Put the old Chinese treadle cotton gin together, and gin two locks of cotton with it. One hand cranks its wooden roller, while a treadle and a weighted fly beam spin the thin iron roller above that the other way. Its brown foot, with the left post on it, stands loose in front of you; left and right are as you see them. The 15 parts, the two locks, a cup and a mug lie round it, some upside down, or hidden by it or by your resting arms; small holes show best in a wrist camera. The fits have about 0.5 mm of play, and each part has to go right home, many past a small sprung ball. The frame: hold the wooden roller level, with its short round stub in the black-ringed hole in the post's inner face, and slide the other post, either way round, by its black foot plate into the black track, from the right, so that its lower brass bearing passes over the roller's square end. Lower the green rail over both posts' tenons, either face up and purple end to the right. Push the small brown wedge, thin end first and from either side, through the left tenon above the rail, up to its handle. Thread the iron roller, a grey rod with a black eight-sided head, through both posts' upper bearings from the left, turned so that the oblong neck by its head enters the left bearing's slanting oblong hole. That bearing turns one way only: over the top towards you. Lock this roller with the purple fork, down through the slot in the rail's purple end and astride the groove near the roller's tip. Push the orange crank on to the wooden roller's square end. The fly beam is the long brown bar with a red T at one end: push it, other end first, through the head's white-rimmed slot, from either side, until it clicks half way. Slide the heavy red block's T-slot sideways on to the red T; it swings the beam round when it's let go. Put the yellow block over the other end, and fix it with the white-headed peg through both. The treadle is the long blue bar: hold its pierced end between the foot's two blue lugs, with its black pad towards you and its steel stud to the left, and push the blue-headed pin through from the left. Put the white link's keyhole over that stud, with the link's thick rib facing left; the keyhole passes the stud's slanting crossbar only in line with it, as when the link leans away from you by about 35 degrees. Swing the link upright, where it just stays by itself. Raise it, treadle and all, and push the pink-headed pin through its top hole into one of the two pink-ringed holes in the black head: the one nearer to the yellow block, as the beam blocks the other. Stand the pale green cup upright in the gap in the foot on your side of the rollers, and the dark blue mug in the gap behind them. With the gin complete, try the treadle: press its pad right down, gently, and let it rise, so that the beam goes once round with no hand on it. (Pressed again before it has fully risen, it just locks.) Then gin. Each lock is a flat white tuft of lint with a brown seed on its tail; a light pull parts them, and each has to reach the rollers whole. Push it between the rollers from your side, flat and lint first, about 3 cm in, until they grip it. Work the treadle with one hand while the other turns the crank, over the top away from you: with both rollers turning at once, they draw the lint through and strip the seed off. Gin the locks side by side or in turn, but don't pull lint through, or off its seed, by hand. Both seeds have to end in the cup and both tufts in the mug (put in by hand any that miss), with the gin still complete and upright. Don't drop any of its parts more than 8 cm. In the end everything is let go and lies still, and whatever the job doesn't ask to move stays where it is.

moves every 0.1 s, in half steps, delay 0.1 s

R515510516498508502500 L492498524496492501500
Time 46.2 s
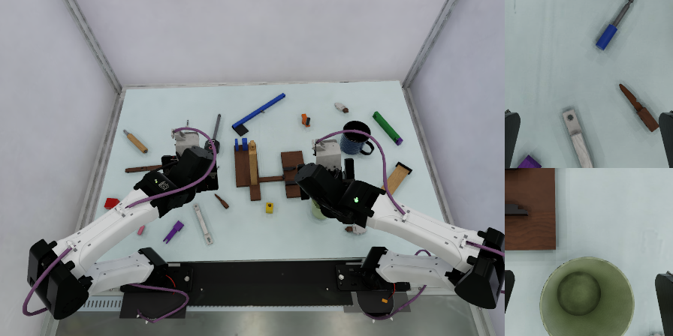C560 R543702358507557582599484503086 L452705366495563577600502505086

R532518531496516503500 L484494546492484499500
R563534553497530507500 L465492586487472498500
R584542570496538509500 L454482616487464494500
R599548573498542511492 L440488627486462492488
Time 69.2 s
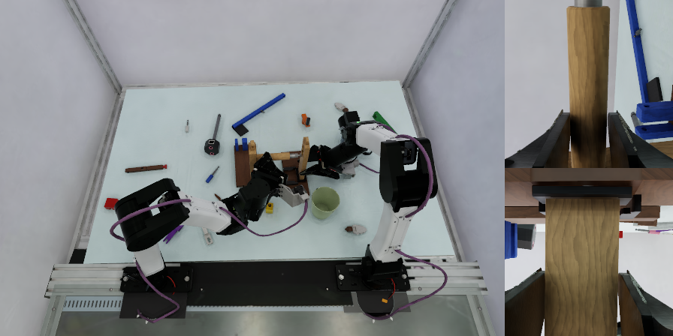C560 R532729383435576496505499400040 L510705381547516587500598482021

R479506494
R479506494
R479506494
R479506494
R479506494
R479506494
R479506494
R479506494
R479506494
R479504494
R485504497502496502490
R491504498500498502490
R496502499
R500502500500500500490
R506504497502496502490
R509506494503494504490
R507504495503494506490
R505506493503494504490
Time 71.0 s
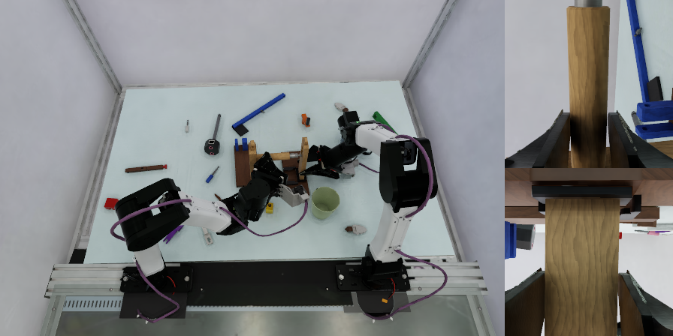C560 R532729383435576496506500400040 L510705381547516587499598482021

R505506495
R505506495
R505506495
R505506495
R503504495
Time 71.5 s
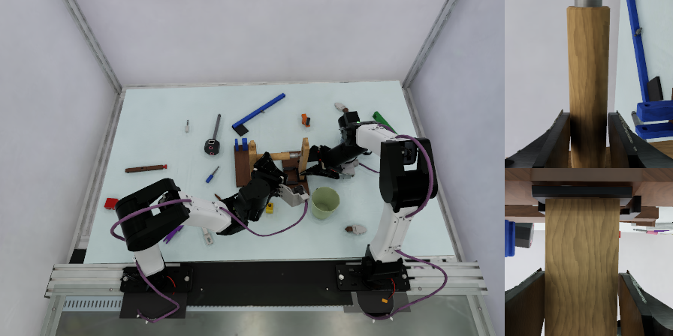C560 R532729382434575496506501400040 L510705381547516587499598482021

R503504495
R501504496
R501504496
R502504498
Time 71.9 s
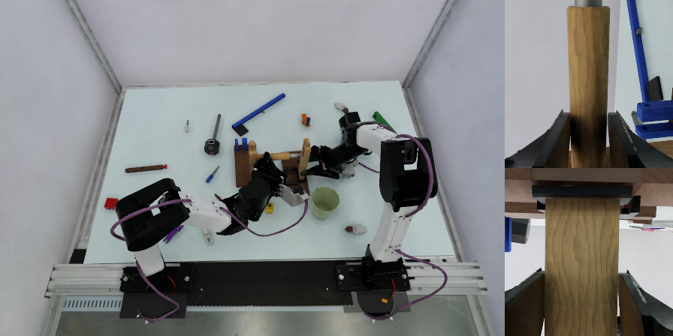C560 R532729382433574496508502400040 L510705381547516587499598482021

R502504498
R502504498
R502504498
R502504498
R502504498
R502504498
R502502498
R503502495
R505500493496502499490
R505500495
R503502493
R503502493
R503502493
R503502493
R503502493
R503502495
R503502493
R503502493
R503502493
R503500493
R503500495
R503502493
R503502493
R503500495
R507498495
R509496496
R509496496
R509496496
R509496496
R509496496
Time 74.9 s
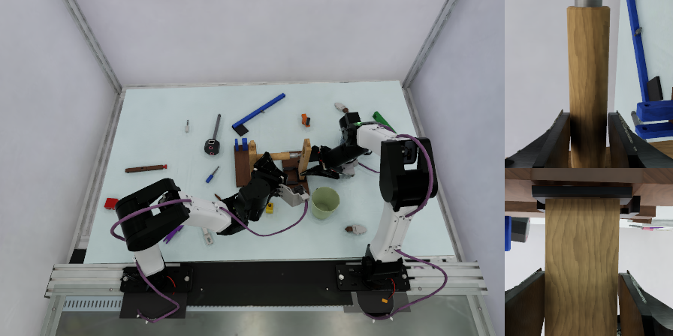C560 R533729382433574496508502400040 L510705381547516587500598482021

R508496497
R506494499
R502494502
R502494502
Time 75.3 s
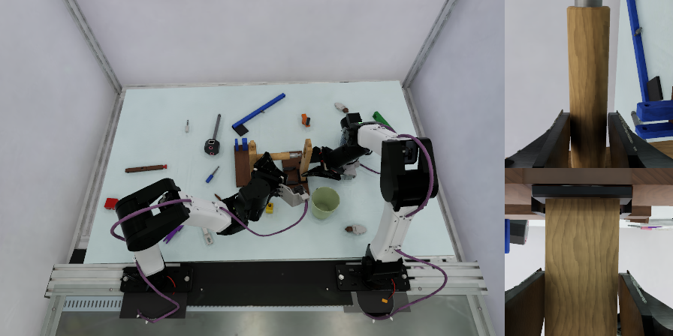C560 R533729381433574495508500400040 L510705381547516587500598482021

R501494504
R501494504
R501494504
R501494504
R501494504
